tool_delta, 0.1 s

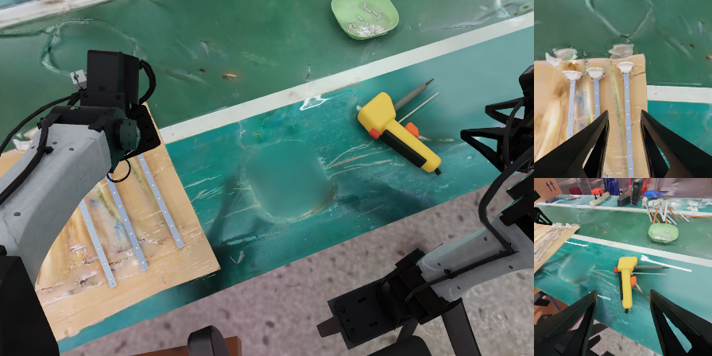R 349 517 331, -62 53 58, 72 8 69, 70. L -223 592 338, -24 85 47, 90 2 43, 42. Camera 695, 3 91 41, 100 -3 0

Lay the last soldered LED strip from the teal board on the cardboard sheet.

R500500500500500500501 L477499440500504497501
